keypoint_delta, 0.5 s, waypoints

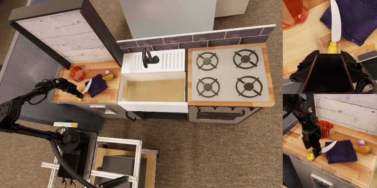R -535 670 287, -1 100 3, 88 2 -47, 45. Camera 700, -26 90 34, 96 28 0

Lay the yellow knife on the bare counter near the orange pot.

R502517500541501477461499519
